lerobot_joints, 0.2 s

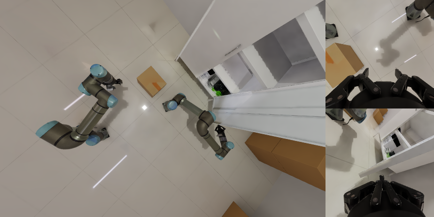R joints -71 -42 42 -35 -51 -36, -465 -951 260, 81 -40 -43, 12 -61 79, 0. L joints 29 -74 61 -78 -90 -47, 405 7 398, 0 0 -100, 24 97 0, 88. Camera 100 -156 1301, -8 -17 -98, -38 -90 19
{"right_j1.pos": -71.3, "right_j2.pos": -42.2, "right_j3.pos": 42.5, "right_j4.pos": -34.9, "right_j5.pos": -50.7, "right_j6.pos": -36.5, "right_grip.pos": 0, "left_j1.pos": 28.6, "left_j2.pos": -73.6, "left_j3.pos": 61.4, "left_j4.pos": -78.4, "left_j5.pos": -90.4, "left_j6.pos": -47.0, "left_grip.pos": 100}

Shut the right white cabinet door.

{"right_j1.pos": -70.6, "right_j2.pos": -44.1, "right_j3.pos": 46.1, "right_j4.pos": -36.3, "right_j5.pos": -50.0, "right_j6.pos": -35.6, "right_grip.pos": 0, "left_j1.pos": 28.6, "left_j2.pos": -73.6, "left_j3.pos": 61.4, "left_j4.pos": -78.4, "left_j5.pos": -90.4, "left_j6.pos": -47.0, "left_grip.pos": 100}
